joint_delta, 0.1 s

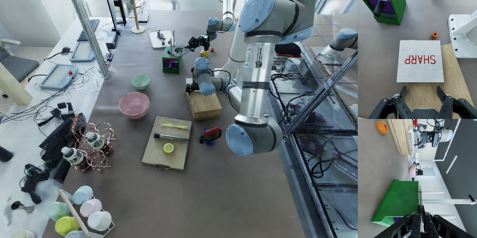R joints 4 -92 115 -161 317 93, 359 -219 143, 76 65 0, 0 -1 100, 6. L joints -25 -95 -119 -113 -110 12, 289 244 94, 0 -22 -97, -100 -3 0, 88. Camera 397 1114 1000, 1 -59 -81, -100 -2 1

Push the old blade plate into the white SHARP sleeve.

R473439527554500477495
